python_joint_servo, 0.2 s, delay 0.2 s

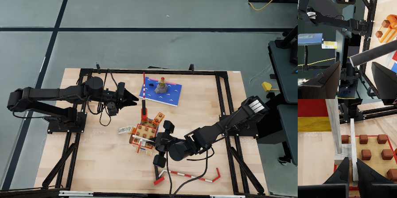R joints 30 101 84 -21 38 26, -145 15 250, 23 84 -49, 96 -27 0, 5. L joints 10 59 45 0 12 87, 24 87 296, -5 -96 -26, -10 26 -96, 37. Camera -307 13 1034, 42 1 -91, 2 -100 0
right.servo_j([0.526, 1.763, 1.459, -0.370, 0.665, 0.459])
right.gripper.move(0.005)
left.servo_j([0.172, 1.037, 0.779, -0.005, 0.201, 1.514])
left.gripper.move(0.037)

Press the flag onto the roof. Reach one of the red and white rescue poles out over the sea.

right.gripper.move(0.000)
left.servo_j([0.205, 1.057, 0.853, -0.112, 0.252, 1.227])
left.gripper.move(0.038)
